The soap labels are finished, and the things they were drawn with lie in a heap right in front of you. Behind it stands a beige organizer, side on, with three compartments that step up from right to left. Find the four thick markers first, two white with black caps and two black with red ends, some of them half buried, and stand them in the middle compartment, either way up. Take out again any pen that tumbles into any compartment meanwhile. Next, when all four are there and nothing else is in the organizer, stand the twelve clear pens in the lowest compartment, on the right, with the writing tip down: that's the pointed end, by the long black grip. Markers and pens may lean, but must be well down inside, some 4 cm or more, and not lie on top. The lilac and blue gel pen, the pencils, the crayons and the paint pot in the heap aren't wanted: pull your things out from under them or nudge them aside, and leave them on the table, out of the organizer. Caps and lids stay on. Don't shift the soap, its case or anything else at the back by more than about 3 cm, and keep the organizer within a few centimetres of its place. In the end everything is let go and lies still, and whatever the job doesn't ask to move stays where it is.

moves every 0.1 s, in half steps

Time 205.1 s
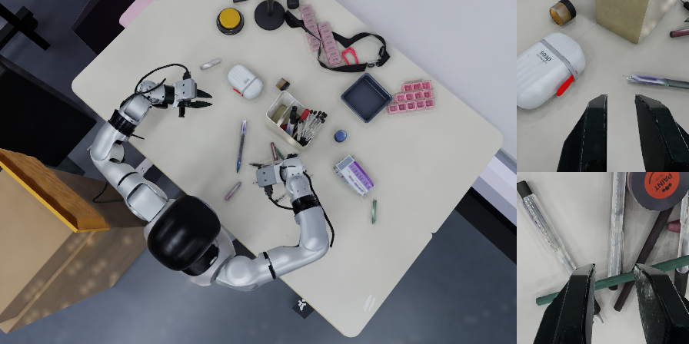C584 R515820281494600497480502598022e528761238 L464799332586551500501500400016e400777293

R504498505
R503498503
hold
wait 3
R498522501
R498546504
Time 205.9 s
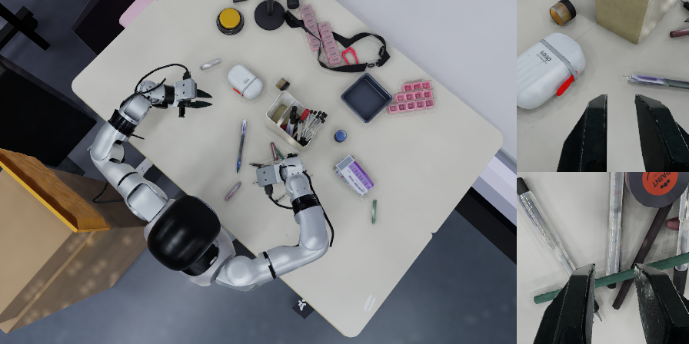C584 R516822281494600497480502598022e528762238 L464799332586551500501500400016e400777293

R501558502
R504554499
R504542499
R503534497
R502520499
